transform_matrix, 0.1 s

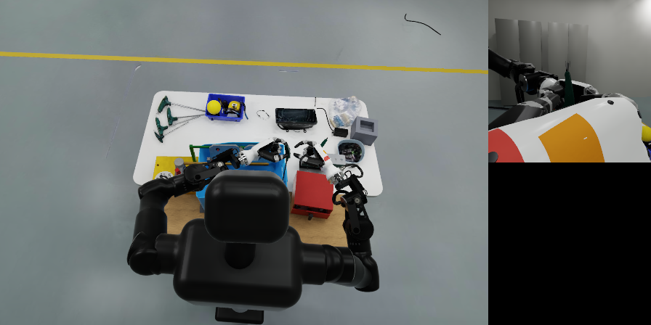R 405 -171 393, 13 96 25, 99 -15 3, 23, tips -40 129 184, -44 174 203, -47 126 145, -65 132 133, -87 137 128. L 406 -149 375, -24 -93 27, 96 -26 -6, 18, tips 36 111 196, 39 165 208, 41 119 149, 61 124 139, 84 127 136. Camera -169 -10 1284, 50 2 -87, 6 -100 2
right matrix: -0.063 0.989 0.135 0.405 -0.240 -0.146 0.960 -0.171 0.969 0.028 0.247 0.393; gripper: 0.023; thumb: -0.040 0.129 0.184; index: -0.044 0.174 0.203; middle: -0.047 0.126 0.145; ring: -0.065 0.132 0.133; little: -0.087 0.137 0.128
left matrix: -0.123 0.964 -0.236 0.406 -0.251 -0.260 -0.932 -0.149 -0.960 -0.055 0.274 0.375; gripper: 0.018; thumb: 0.036 0.111 0.196; index: 0.039 0.165 0.208; middle: 0.041 0.119 0.149; ring: 0.061 0.124 0.139; little: 0.084 0.127 0.136

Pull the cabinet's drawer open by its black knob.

right matrix: -0.063 0.987 0.150 0.399 -0.225 -0.160 0.961 -0.179 0.972 0.026 0.232 0.386; gripper: 0.030
left matrix: -0.122 0.964 -0.237 0.406 -0.251 -0.261 -0.932 -0.149 -0.960 -0.055 0.274 0.375; gripper: 0.000
